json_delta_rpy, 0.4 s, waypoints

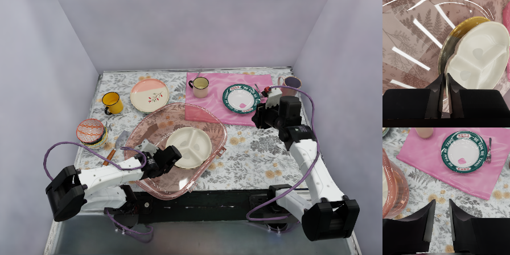R 307 -236 199, 78 33 -53, 35 -93 -7, 24. L 179 127 51, 60 -1 -80, 63 -61 48, 4. Camera -183 16 952, 51 2 -86, 0 -100 -3

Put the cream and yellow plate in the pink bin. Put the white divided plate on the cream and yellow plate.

{"right": {"position": {"x": 22.4, "y": -21.4, "z": 33.8}, "rotation": {"roll": -1.2, "pitch": -10.1, "yaw": -0.6}}, "left": {"position": {"x": 3.5, "y": 9.6, "z": -13.6}, "rotation": {"roll": 3.8, "pitch": -1.1, "yaw": 0.9}, "grip": 0.00}}
